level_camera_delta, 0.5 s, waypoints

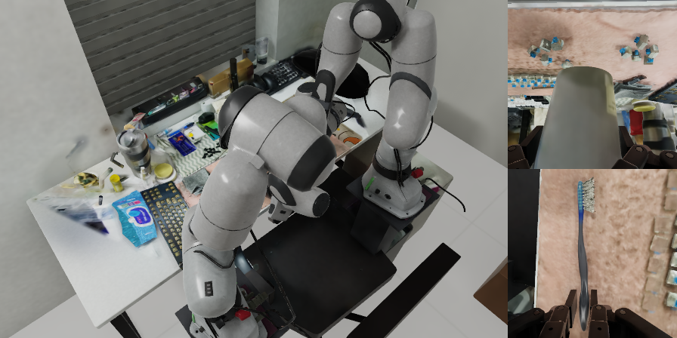R 201 1155 1000, 6 100 -5, -72 7 69, 19. L -2 1045 814, -53 54 65, -78 -1 -63, 80. Camera 1176, 0 77 64, 100 0 0

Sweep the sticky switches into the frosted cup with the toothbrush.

R500500500500500500501 L612515441501509500459
